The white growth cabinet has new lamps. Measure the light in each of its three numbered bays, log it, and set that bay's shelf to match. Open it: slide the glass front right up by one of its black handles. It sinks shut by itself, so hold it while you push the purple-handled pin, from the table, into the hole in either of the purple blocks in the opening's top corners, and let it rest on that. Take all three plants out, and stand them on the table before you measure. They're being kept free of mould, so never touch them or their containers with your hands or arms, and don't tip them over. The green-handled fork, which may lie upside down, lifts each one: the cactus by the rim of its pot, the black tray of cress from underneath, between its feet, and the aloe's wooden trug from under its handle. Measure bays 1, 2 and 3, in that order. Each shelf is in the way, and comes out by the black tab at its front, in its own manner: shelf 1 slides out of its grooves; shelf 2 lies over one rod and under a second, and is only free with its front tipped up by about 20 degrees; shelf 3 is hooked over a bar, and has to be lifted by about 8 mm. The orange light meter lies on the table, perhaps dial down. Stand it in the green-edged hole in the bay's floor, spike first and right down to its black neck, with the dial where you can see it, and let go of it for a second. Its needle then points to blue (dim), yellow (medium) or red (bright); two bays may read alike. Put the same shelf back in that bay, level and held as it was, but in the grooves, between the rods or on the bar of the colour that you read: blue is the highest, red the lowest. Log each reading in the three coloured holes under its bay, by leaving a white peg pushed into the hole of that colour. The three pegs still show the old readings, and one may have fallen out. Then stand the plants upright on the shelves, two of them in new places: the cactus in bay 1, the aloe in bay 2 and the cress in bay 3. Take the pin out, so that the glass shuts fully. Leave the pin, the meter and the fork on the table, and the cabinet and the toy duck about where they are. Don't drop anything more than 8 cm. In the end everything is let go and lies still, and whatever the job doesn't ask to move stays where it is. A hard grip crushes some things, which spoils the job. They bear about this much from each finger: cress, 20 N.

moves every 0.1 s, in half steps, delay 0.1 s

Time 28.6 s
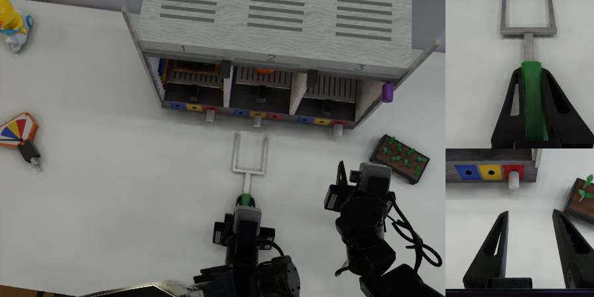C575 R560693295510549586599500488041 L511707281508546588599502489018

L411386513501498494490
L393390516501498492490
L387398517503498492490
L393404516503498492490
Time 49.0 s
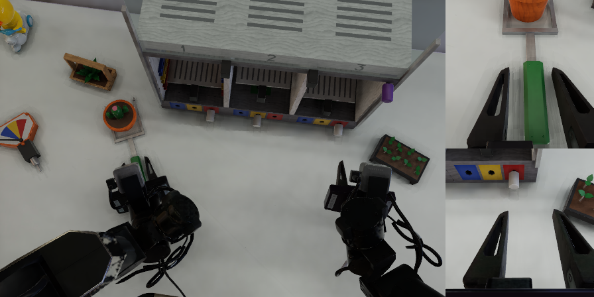C575 R560693295510549586599500488041 L457710299471545585595500533041

hold
hold
L509478495502502498500
L517456489505502495500
L531434493505508495490
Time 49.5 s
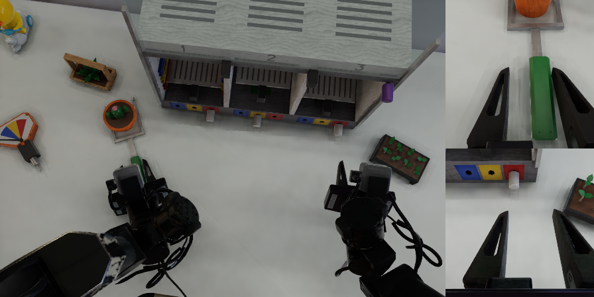C575 R560693295510549586599500488041 L456710297470545584595502533041

L538428496504512497490
L563446531506526497494
L587464566507538495500
L597476585509540493500
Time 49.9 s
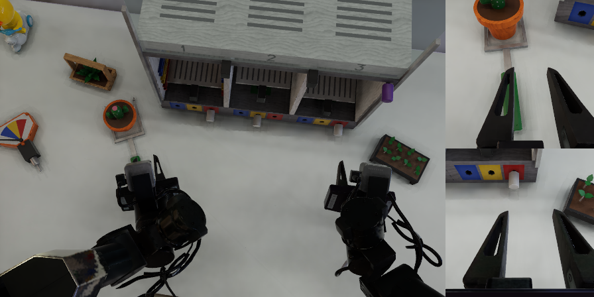C575 R560693295510549586599500488041 L466699300483543589598503518032

L598480589508542497500
L576492590510530497500
L546504590512516496500
L522514569508506499500
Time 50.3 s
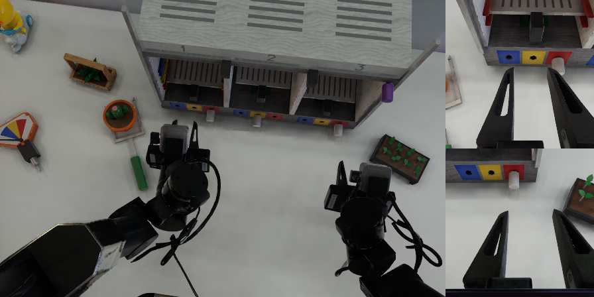C575 R560693295510549586599500488041 L483695317508537592600500491032

L509514549506502499500
L505506523
L501500510
L501496504
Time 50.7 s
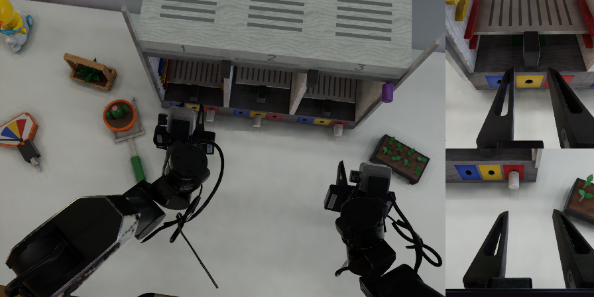C575 R560693295510549586599500488041 L485698324510535593599501489032

L501496504
L501496504
L501496504
L500496502
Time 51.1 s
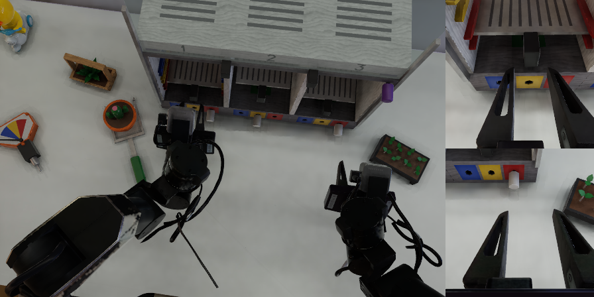C575 R560693295510549586599500488041 L485697325510534593599500489032

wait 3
L502498516
L503500532
L501504536
L501508532
L503508518498498502468
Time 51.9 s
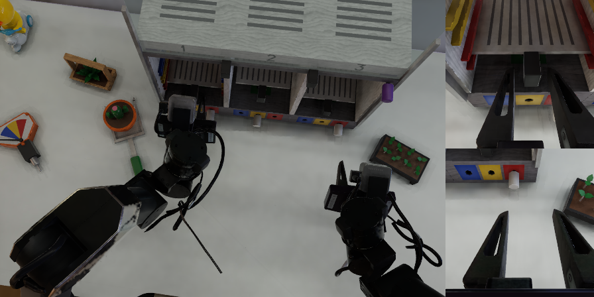C575 R560693295510549586599500488041 L486696330511533594599500489032

L499506508498498502468
L500504500498500500481
L500504500498500500487
L498504500498500500487
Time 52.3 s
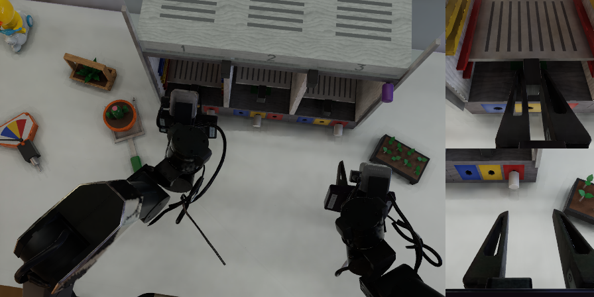C575 R560693295510549586599500488041 L486697332510534594599500489014

L498504498498500502487
L498504498
L498502498500500500490
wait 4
L502496486
L504494473
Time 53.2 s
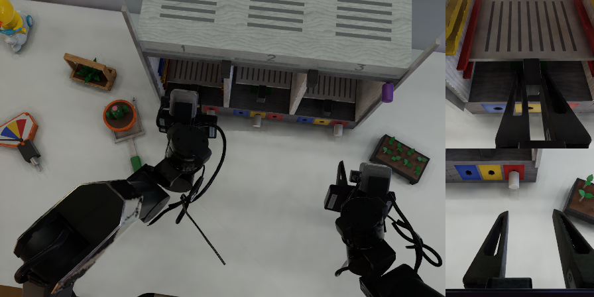C575 R560693295510549586599500488041 L486697332510534594599500489014

L503496449
L501496435502504500490
L497496428
L495496426
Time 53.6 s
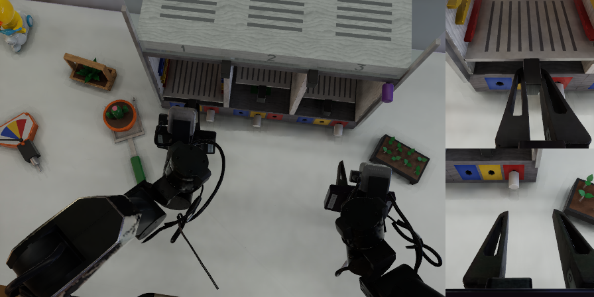C575 R560693295510549586599500488041 L485697323510533594599500489014

L497494424
L497494424
L497494424
L497494424
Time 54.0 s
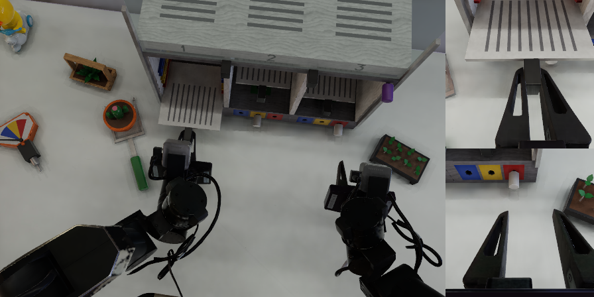C575 R560693295510549586599500488041 L484697309510534594599500489014

L497492426
L499492425
L499494423
L499494423
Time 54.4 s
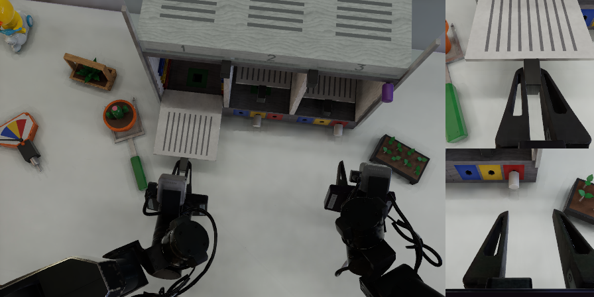C575 R560693295510549586599500488041 L482698294509534593599501490014

L509520436488504500490
L521544448474504502490
R475498506504498499491 L520548471480502503490
R451496513508496499491 L514546486490502501490
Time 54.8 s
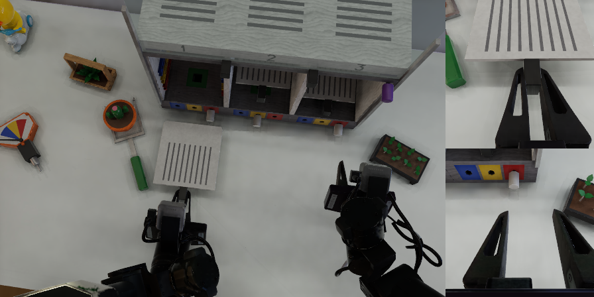C575 R560693295510549587599500488040 L482704283510545589599501489014

R411492525518496499494 L507536495
R388488535526498498500 L504522497
R364488540530496498500 L504508497500500498519
R361486545532496495500 L504502497502500498518
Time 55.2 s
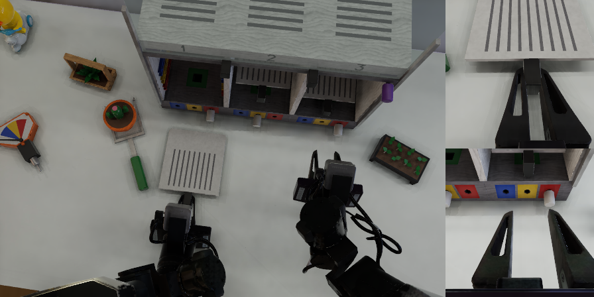C575 R544690300511536593599500488033 L483710282510548587599501489015

R368486548532496495500 L504500499502500500514
R378486548532500497500 L502500500
R422498564526502500500 L506480487501502496500
R459510577522500501500 L512462472503502493500
